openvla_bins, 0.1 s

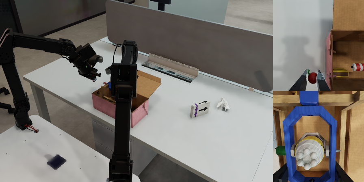R -67 -8 1210, -23 69 68, 60 -45 66, 60. L -223 -64 1288, 30 48 83, 80 34 -49, 15. Camera 833, 0 -82 -57

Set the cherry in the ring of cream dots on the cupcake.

127 133 131 128 128 128 140 128 128 128 128 128 128 26
